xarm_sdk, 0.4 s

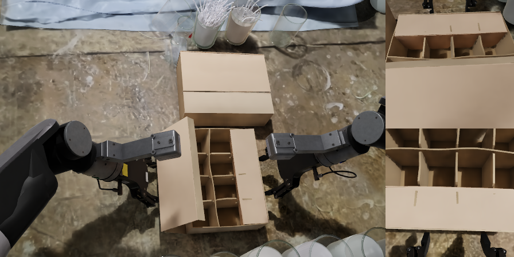R 401 -150 59, 2 46 -89, 100 -5 -1, 70. L 415 93 32, -3 -63 -78, -100 5 0, 69. Camera 163 192 859, 40 -21 -89, -14 -97 17
right.set_servo_cartesian([400.7, -150.0, 59.5, -179.6, -27.6, 87.0])
right.set_gripper_position(844)
left.set_servo_cartesian([415.1, 93.1, 31.6, 179.9, -38.8, -92.5])
left.set_gripper_position(838)

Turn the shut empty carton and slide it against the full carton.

right.set_servo_cartesian([400.8, -146.7, 59.8, -179.7, -27.8, 87.2])
right.set_gripper_position(850)
left.set_servo_cartesian([414.8, 87.6, 35.5, 179.8, -38.8, -92.5])
